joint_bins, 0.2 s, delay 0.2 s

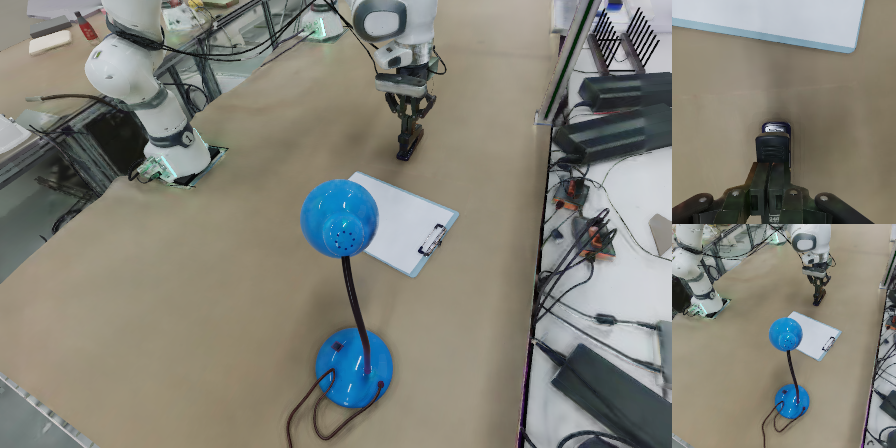R joints 20 35 1 -95 -3 129 118, 635 250 90, 0 -1 -100, -100 6 0, 0. Camera 851 -542 648, -35 55 -75, 90 42 -12

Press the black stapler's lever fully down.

128 129 128 128 128 129 128 1
